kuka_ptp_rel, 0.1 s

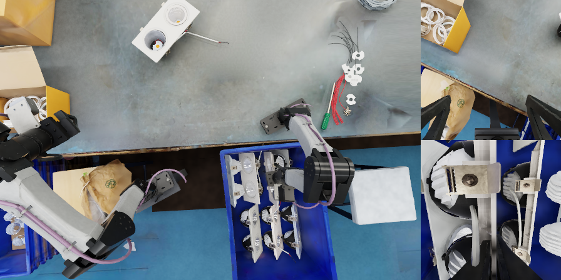R joints 151 130 36 16 0 -7, -241 -180 180, -17 9 -98, 38 93 2, 5. L joints 13 74 91 -79 7 10, 274 358 634, 47 -1 -88, 2 -100 2, 90. Camera -2 0 1179, 8 0 -100, -48 -88 -4

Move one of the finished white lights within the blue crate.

R: PTP_REL {A1 0.34, A2 -4.75, A3 0.19, A4 -4.90, A5 -0.03, A6 0.52}
R: GRIP(0.0)
